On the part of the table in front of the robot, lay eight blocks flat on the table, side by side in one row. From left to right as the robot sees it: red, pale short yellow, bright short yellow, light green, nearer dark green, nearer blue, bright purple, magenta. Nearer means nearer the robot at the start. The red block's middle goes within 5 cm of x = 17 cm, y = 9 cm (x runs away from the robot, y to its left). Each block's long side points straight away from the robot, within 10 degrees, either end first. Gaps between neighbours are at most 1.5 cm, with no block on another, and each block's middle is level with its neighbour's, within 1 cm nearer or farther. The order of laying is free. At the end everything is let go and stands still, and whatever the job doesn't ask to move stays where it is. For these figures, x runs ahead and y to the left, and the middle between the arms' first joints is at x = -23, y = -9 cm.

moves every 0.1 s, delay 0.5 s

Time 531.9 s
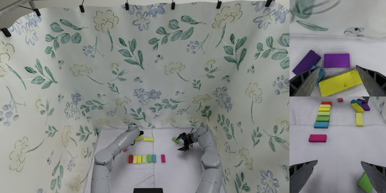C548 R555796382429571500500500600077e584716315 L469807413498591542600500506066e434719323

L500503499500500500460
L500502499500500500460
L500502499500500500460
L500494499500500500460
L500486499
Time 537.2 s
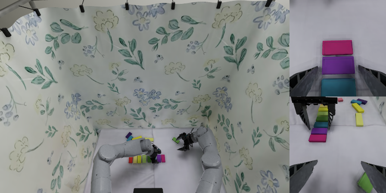C548 R555796382429571500500500600077e584716315 L516814362543591500501500400076e437710326

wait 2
L498489500
L496477500
L492466502
L488462502
L485460503
L484460503
L486463503
L488467502e480486493
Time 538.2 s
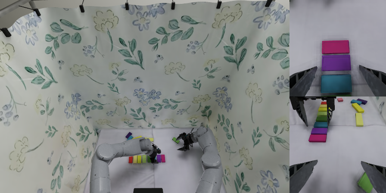C548 R555796382429571500500500600077e584716315 L515809361541591500501499400078e434706326

L494481501e487495495
L499493501
hold
hold
hold
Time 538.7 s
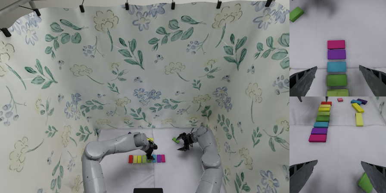C548 R555796382429571500500500600077e584716315 L508791361541591500501499400078e424695325

hold
hold
hold
hold
hold
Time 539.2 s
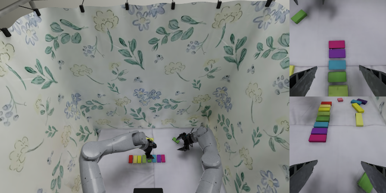C548 R555796382429571500500500600077e584716315 L507788362542591500501500400078e422694323

hold
hold
hold
hold
hold
